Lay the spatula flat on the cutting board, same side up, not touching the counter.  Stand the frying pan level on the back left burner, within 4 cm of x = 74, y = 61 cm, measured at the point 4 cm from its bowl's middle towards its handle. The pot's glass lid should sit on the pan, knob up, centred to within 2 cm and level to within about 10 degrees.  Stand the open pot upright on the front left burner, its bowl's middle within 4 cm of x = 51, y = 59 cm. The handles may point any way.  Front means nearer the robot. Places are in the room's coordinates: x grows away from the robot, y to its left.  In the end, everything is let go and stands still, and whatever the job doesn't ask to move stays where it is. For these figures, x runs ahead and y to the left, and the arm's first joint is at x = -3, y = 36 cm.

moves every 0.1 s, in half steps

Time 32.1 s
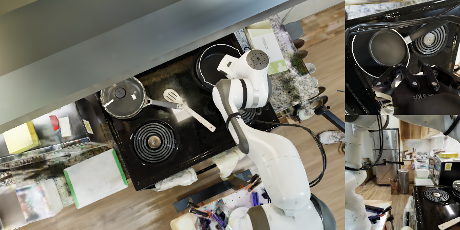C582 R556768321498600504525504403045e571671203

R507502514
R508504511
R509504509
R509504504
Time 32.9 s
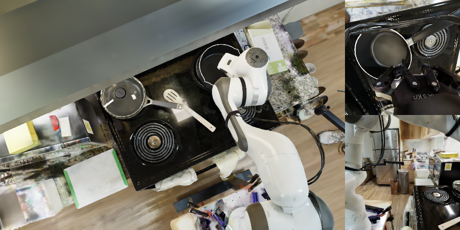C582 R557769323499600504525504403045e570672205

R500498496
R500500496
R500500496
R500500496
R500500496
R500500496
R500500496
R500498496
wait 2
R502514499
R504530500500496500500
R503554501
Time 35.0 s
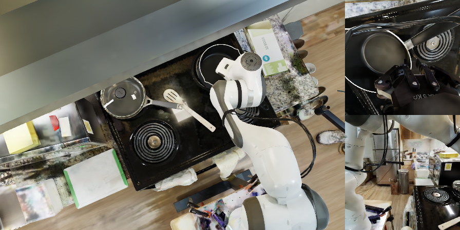C582 R558780322502600501524501403033e569675208

R492506511505494506468
R494506505505496504478
R495504503502498504487
R496504502
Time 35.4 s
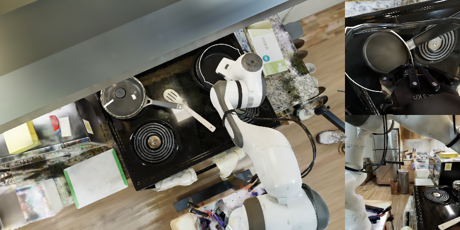C582 R558781323500600503526503404005e569675208

R494504501
R496504500
R496504500
R496504500
R496504500
R496504500
R496492497
R498482496
R498468496
R497456495
R497444495
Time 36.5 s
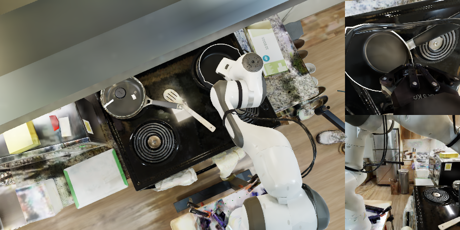C582 R557781323499600504526504404005e569674208

R500434496
R502436495
R503440496
R504444500
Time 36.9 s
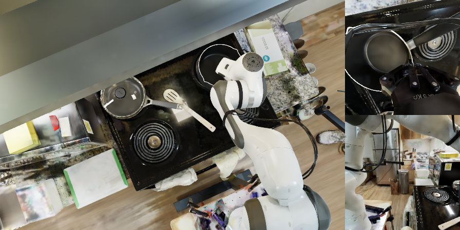C582 R557779323499600503527504404005e570674207

R504448500
R505448502
R505448502
R505452502
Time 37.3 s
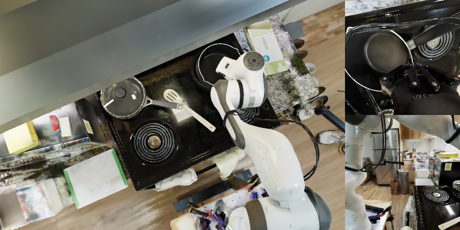C582 R557777322499600503527503404005e570673207

R508466503
R508484503
R508500503
R507510501
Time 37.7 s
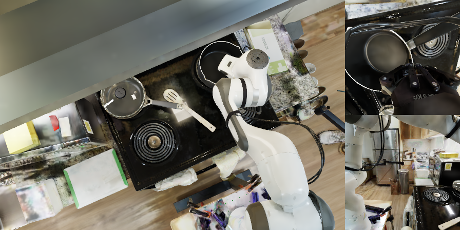C582 R557771322498600504527504404005e571672205

R504510503
R501510502
R499510503
R497506504
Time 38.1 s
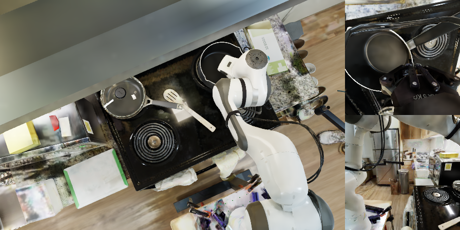C582 R558772322499600503527503404005e571672205

R497502504
R496500505
R496498505
R497498506
R498498505
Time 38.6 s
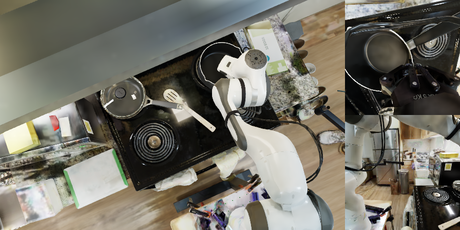C582 R557773322499600503526503404005e570673205

R500498504
R500500504
hold
hold
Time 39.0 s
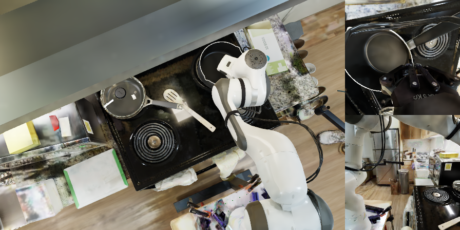C582 R557772323499600503526503404005e570673205

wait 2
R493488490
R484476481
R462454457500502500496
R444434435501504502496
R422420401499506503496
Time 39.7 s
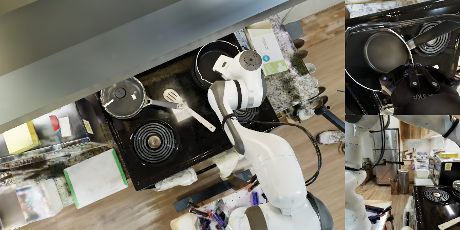C582 R553769322500600505525505403005e570672203

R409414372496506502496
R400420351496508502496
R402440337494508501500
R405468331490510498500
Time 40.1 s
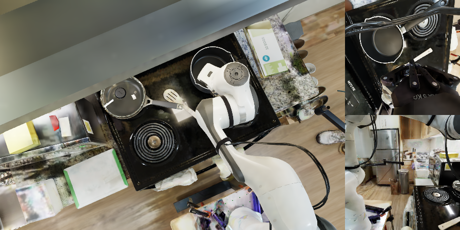C582 R536753309499600509521509403001e572665190

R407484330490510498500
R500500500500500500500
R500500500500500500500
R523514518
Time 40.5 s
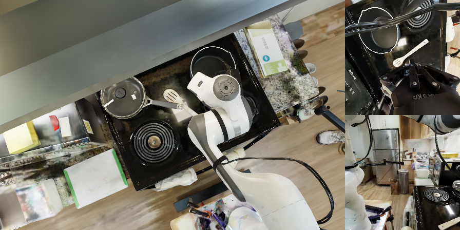C582 R527745300498599512517512402001e574663182

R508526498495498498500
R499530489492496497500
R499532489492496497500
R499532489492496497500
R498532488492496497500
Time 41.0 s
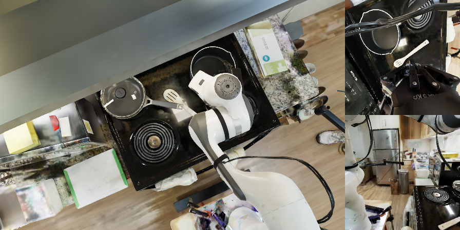C582 R527746301498599511517512402001e574663182

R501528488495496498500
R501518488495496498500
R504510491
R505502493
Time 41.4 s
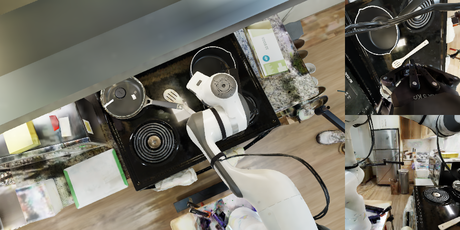C582 R527749300499600510518510402001e573663184

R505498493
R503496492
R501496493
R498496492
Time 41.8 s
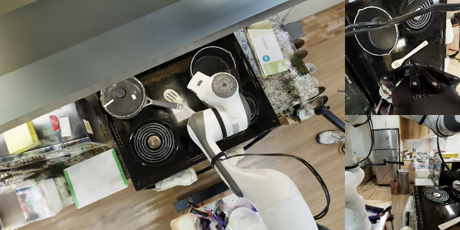C582 R528749300499600509519509402001e573663184

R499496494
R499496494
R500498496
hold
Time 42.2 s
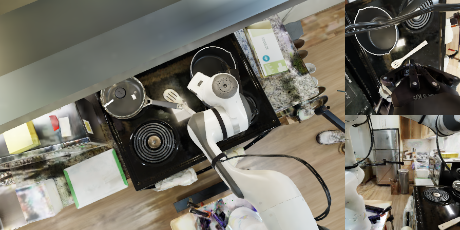C582 R528748299499600509519509402001e573663183

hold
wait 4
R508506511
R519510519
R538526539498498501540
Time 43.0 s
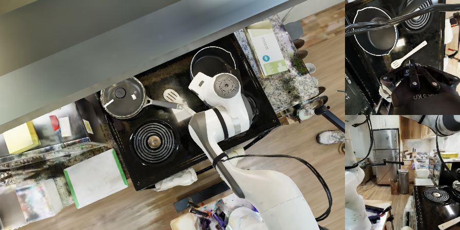C582 R529749300499600508519508402002e574663184

R554542556497496499540
R569564577496494500540
R577578595495492498532
R570584599496492497523
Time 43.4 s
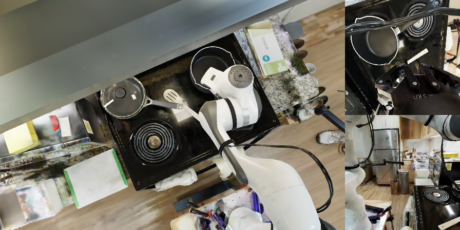C582 R541757306498600504521505402034e573665189

R559584596496492497514
R536572578499494498506
R519558562
R503534546
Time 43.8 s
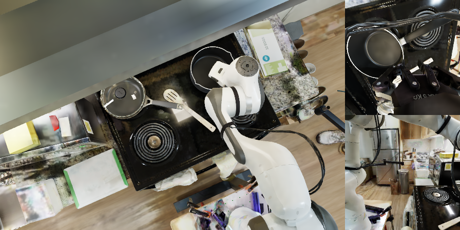C582 R548767313498600502524502403045e571669198

R496516536
R495504530
R496500527
R495500525
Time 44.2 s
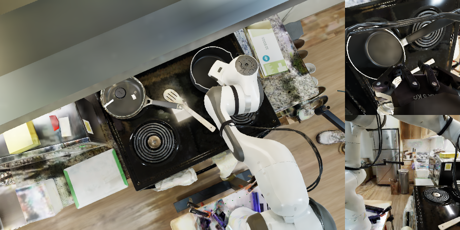C582 R548768315498600502524502403045e570670200

R496502522
R497504520
R498506514
R498504510
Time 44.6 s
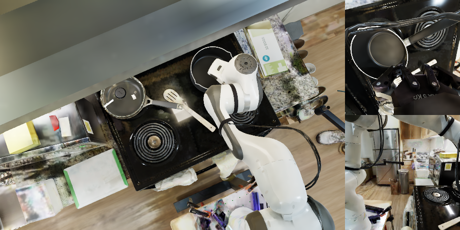C582 R547769317499600503524503403045e570670201

R498502505
hold
hold
R498498496
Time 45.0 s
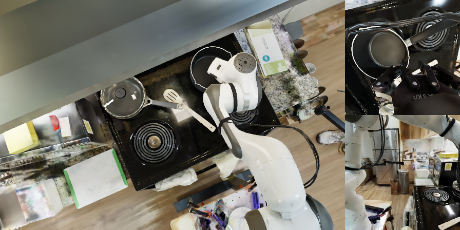C582 R547769318499600503524504403045e569671202

R500498496
R500500496
R502500495
R502500495
R500500496
R500500496
R500500496
R500500496
R500500496
R500500496
R500500496
R500498496
R501498497
R501498497
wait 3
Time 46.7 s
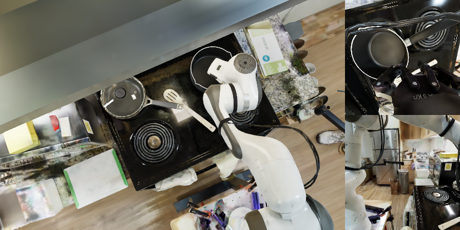C582 R547769318499600503525503403045e569671201

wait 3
R499518503
R496536505502504499500
R495560507
R495580512
R495578512
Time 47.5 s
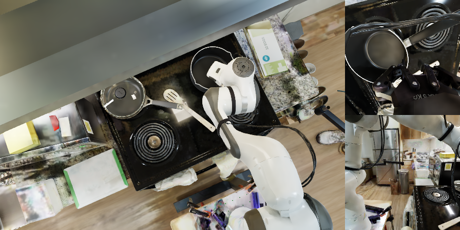C582 R547776317499600504524504403045e569671202

R496568513
R494542514
R493522513
R493510513503502501460
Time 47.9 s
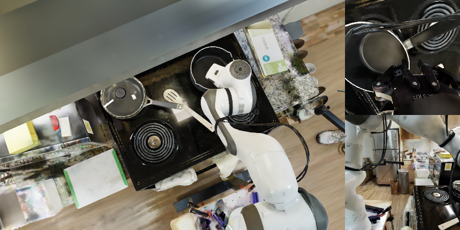C582 R547782317499600503523504403044e567673205

R493506513503502501460
R494506510503502501460
R495506507502502499468
R497506506500502500477
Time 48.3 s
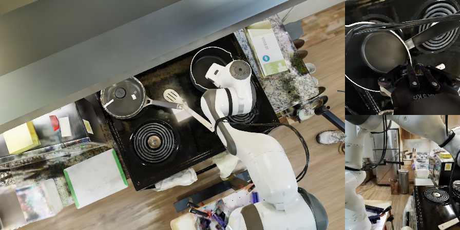C582 R547782318499600505523505403010e567673205

R497506504500502500487
R499506503
R499506503
R499506503
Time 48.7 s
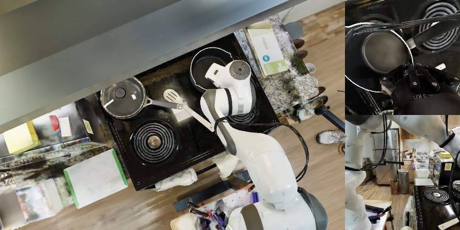C582 R547782318499600505523505403005e567673205

R499506503
R499506503
R499506503
R499506503
R501494502
R500484500
R500470500
R502458499
R502446499
R502436499
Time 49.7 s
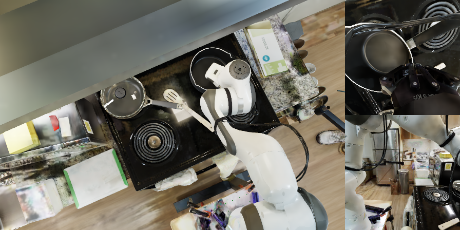C582 R546782318499600504522504403005e567673205

R503438501
R504440503
R506442503
R506444503
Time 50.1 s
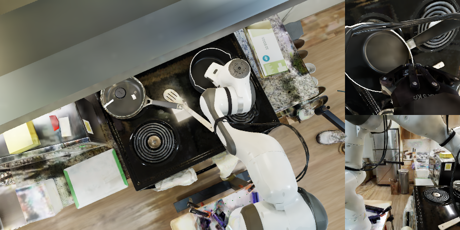C582 R546781318499600503522503403005e567673205

R507444505
R508448503
R509462500
R508480498
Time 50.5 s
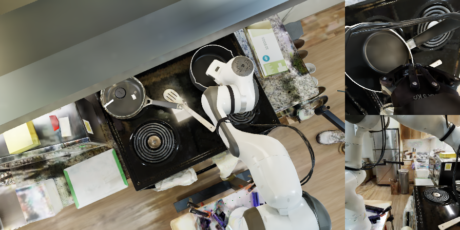C582 R546774318498600505522505403005e568672203

R507498496
R504508498
R502512499
R500512500
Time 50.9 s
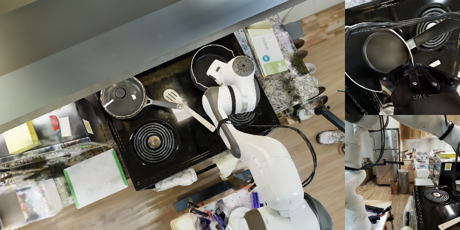C582 R547773318499600504522505403005e569671202

R501508502
R499506503
R498504505
R498502505
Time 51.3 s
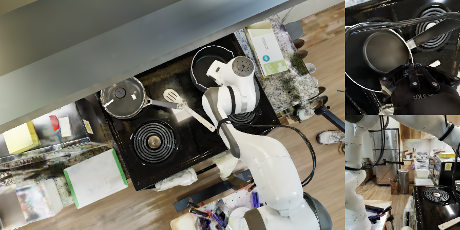C582 R547774317499600504522504403005e569671202

R498500505
R498500505
R498500505
R492484497
R485470488
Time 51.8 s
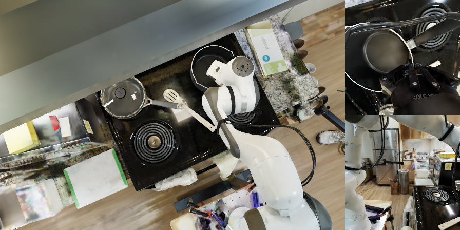C582 R547774318499600504522504403005e569671202

R467442467500502500496
R454416447
R436396416498504501496
R426386392498506501496
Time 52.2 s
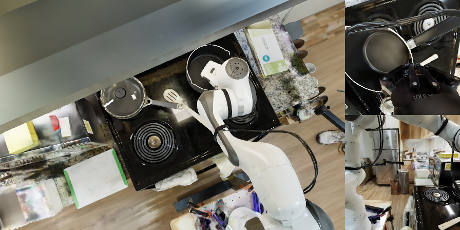C582 R541766315499600506521506402005e569669198

R415394371498508501496
R413404358496508500496
R412422352496508500496
R414436351496508500496
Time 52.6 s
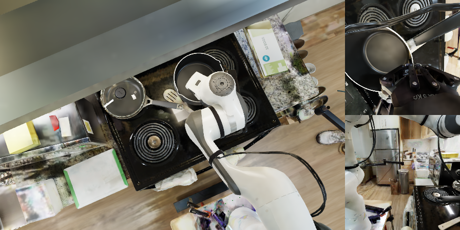C582 R526751299499600506517506402005e572664185

R412452352497508499496
R412462352496508497496
R412474352498508496496
R412482352498508496496
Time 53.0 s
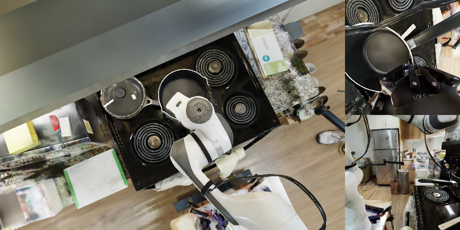C582 R507745277499600505512505401005e575661174

R414498356498510496496
R415510357498510496496
R419528362498510496496
R419540366498508496496
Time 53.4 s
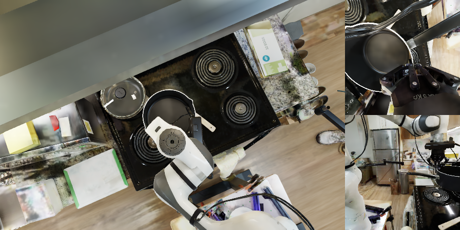C582 R494746259500600505507505400005e576661169

R420562377499508498496
R422580385500508500496
R434602404500508500496
R445618420500508500496
